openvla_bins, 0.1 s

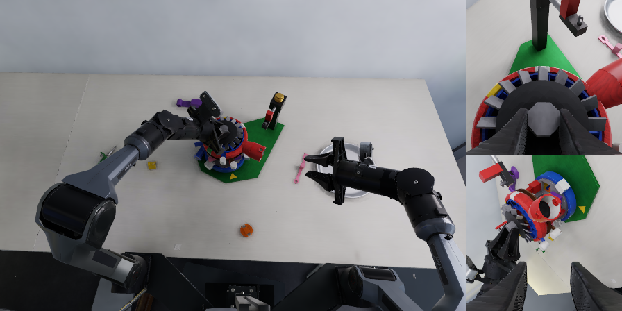R 194 27 678, -69 -16 71, 16 92 36, 35. L -33 -74 794, 60 -5 80, 53 77 -35, 24. Camera 871, 0 -42 -91

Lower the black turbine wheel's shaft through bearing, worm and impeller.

128 128 128 128 128 128 91 128 128 130 128 128 128 31
